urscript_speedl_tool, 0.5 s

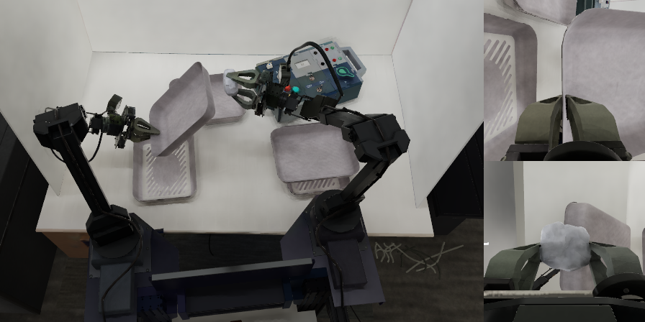R -30 888 758, -93 -5 35, -6 100 0, 55. L -258 1068 720, 89 44 11, 42 -90 13, 2. Camera 1233, 0 86 50, 100 0 0

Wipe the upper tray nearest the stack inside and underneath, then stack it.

speedl(in_tool([-0.026, -0.050, 0.071, 0.19, 0.18, 0.14]), a=5) # right
rq_move(145) # right
speedl(in_tool([0.041, 0.093, 0.091, -0.75, -0.03, 0.12]), a=5) # left
rq_move(255) # left
